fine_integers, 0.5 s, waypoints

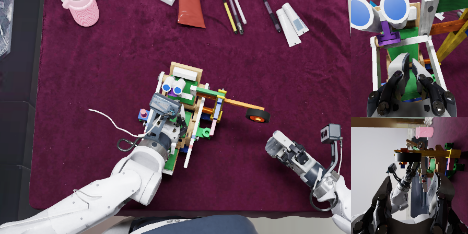R 347 -213 205, 69 72 -1, 2 -3 -100, 69. L 429 15 174, 83 -40 -39, -42 -91 4, 3. Camera 118 21 1326, 24 0 -97, 2 -100 0
34718,-21264,20512,-15079,5753,-6164,6903,42881,1529,17428,23615,-4912,15530,251

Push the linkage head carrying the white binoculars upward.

31572,-16560,18172,-14931,5415,-6522,4338,44458,923,16851,23623,-4693,15578,124
